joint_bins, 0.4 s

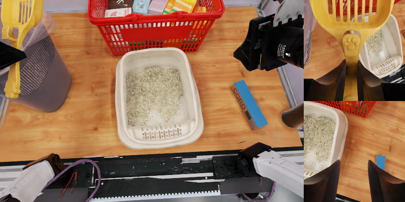R joints 21 58 88 -64 3 1, 233 -227 353, 78 26 -57, 31 -95 0, 42. L joints 22 63 101 -80 43 7, 215 265 402, 76 -43 -49, -28 -89 35, 18. Camera -34 5 717, 38 -2 -92, -5 -100 0

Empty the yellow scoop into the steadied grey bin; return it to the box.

127 129 129 127 127 127 127 28 131 129 136 45 88 0
